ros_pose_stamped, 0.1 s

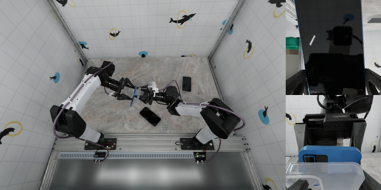R 242 55 245, 17 98 11, 99 -17 -1, 51. L 240 87 241, -15 -83 -53, 98 -19 2, 73. Camera -120 2 852, 49 3 -87, 0 -100 -4
right_pose: {position: {x: 0.2421, y: 0.0555, z: 0.2454}, orientation: {x: -0.512, y: -0.427, z: -0.568, w: 0.483}}
right_gripper: {position: 0.0515}
left_pose: {position: {x: 0.2405, y: 0.0866, z: 0.2414}, orientation: {x: 0.677, y: 0.554, z: -0.368, w: 0.315}}
left_gripper: {position: 0.0731}

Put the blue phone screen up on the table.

right_pose: {position: {x: 0.2422, y: 0.0554, z: 0.2457}, orientation: {x: -0.512, y: -0.427, z: -0.568, w: 0.483}}
right_gripper: {position: 0.0111}
left_pose: {position: {x: 0.2404, y: 0.0866, z: 0.2414}, orientation: {x: 0.677, y: 0.554, z: -0.368, w: 0.315}}
left_gripper: {position: 0.0581}
